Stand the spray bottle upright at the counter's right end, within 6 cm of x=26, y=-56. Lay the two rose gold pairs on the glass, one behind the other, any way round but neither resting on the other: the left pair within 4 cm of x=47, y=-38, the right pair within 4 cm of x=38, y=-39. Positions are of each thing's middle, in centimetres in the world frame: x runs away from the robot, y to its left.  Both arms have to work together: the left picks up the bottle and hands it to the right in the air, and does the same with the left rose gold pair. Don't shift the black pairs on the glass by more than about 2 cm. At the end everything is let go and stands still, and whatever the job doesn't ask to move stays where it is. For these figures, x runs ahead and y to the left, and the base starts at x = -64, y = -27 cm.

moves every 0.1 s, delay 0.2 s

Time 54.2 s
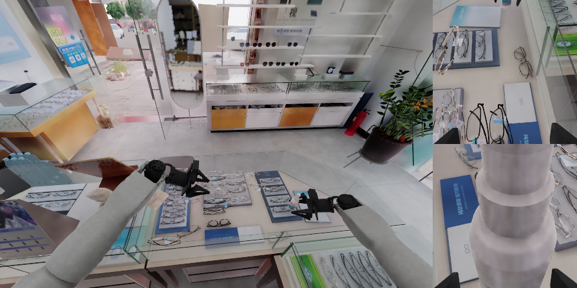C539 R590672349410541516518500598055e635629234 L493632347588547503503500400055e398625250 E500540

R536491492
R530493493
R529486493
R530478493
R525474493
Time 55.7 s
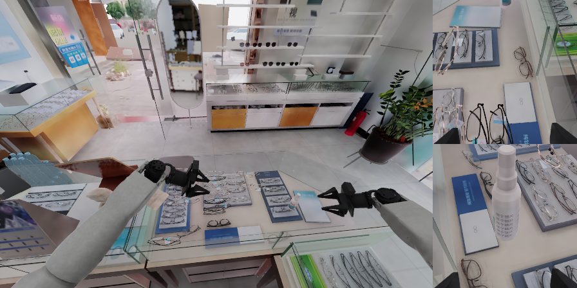C539 R615655345411542516518500598055e650616230 L493632347588547503503500400055e398625250 E500540

hold
hold
hold
hold
hold
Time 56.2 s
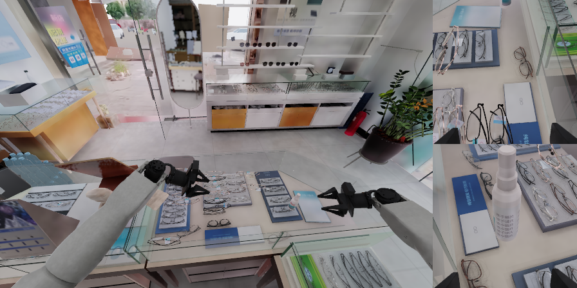C539 R615655345410541516518500598055e650616230 L493632347588547503503500400055e398625250 E500540

hold
hold
hold
hold
hold
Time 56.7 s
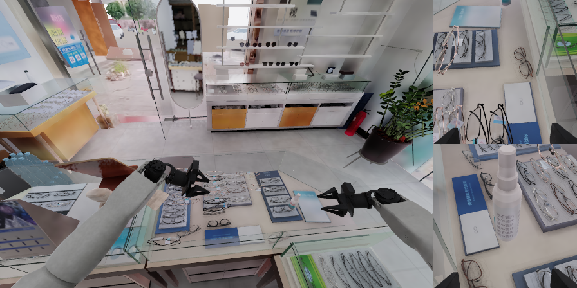C539 R615655345410541516518500598055e650616229 L493632347588547503503500400055e398625250 E500540

done
